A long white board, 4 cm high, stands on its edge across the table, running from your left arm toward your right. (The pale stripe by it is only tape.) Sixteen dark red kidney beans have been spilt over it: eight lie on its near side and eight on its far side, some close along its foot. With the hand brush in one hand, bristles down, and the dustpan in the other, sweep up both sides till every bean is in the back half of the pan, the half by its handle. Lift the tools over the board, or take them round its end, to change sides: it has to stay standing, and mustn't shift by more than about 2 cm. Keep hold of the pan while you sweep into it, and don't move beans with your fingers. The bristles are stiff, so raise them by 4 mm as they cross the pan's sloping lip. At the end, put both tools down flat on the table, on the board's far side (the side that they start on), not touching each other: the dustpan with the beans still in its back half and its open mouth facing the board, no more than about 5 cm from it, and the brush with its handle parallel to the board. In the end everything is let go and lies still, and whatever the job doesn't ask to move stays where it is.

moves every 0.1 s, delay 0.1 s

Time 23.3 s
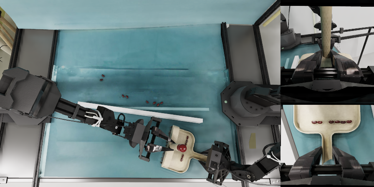C575 R567696234452587516532500595025 L534663245595496468468500405018

R501504505 L494481505499499497490
R501504505 L496482504499499497490
R501504505 L498483503
R501504505 L498483503
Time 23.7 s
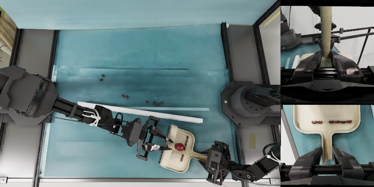C575 R567696234452587516532500595025 L532662246595496468468500405018

R501504505 L499483503
R501504505 L499483503
R501504505 L499487502
R501504505 L499493502
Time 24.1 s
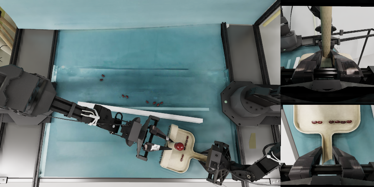C575 R567696234452587516532500595025 L532659246595494468468500405018

R501504505 L500497502
R501504505
R501504505
R501504505
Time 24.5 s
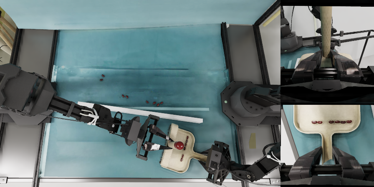C575 R567696234452587516532500595025 L532658247595493469469500405018

R501504505
R501504505
R498496503502500501490 L491493500
R495488500503500503490 L482486501
R488484499503500505490 L470486502500499501490
R481481494502498507490 L462490503500498502490
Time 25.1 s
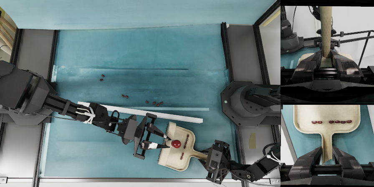C575 R567696236452586519533498594025 L528655249595493470470500405018

R475479490500497508490 L458494501
R469480494500497506490 L457497501500499502490
R465482498499497504490 L457500503
R462483502498498503490 L457502505501498502490
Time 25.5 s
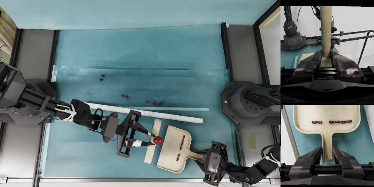C575 R560692235448583520531497595025 L514651251596494472472500404018

R470486500498499503490 L470503503
R470486500498498503490 L470505503
R468486501498497503490 L465507505500499503490
R463487504498497503490 L459506506
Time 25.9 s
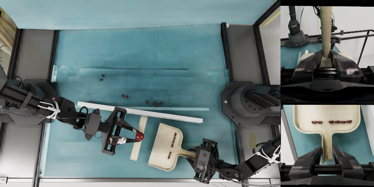C575 R552690238447583520530497595025 L503650254597494475475500403018

R470488503498499503490 L470507502
R470490503498499503490 L470509503501500502490
R468492503499497503490 L466512505501499503490
R463493505499497503490 L459512505501499503490
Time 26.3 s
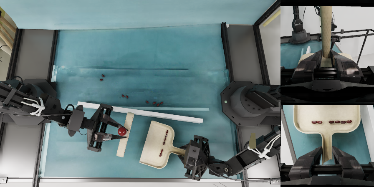C575 R543688240446583518530498595025 L491650256597495477476499403018

R470493504499498502490 L470511502
R473495502 L470514503501500503490
R474497501499498502490 L466518505501499503490
R471498502499498502490 L460519505501499503490
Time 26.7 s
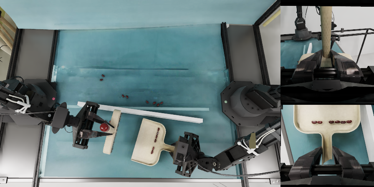C575 R535689243446583517528499596025 L480650259598495478478499402018

R475496502499498502490 L471517502502500504490
R479500502498498500490 L472521503502499504490
R481504501497498498490 L469527504502499504490
R482505500497498498490 L470527502502500504490
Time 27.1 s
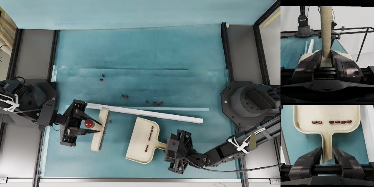C575 R529691245448584516527499596025 L469653261598496480480498402018

R485505500498499499490 L476531501503499504490
R489505498498499499490 L482533502503499505490
R491504496 L486530501503499504490
R492502496 L490528501503500504490
